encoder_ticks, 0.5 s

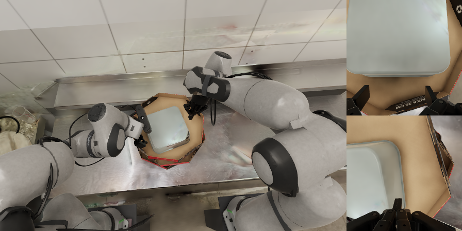R joints 17 7 -2 -128 26 121 -16, 441 -110 289, -28 31 -91, 17 -91 -37, 1. L joints -51 -17 31 -162 -15 157 66, 372 124 277, 9 -30 -95, -96 -27 0, 88. Camera 28 1 1213, 42 -3 -91, -8 -100 -1
2239,2133,2020,586,2348,3421,1864,1,1466,1851,2403,204,1881,3840,2798,88

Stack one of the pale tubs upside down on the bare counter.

2246,2177,2037,569,2375,3497,1832,0,1396,1963,2424,237,1793,3884,2839,88
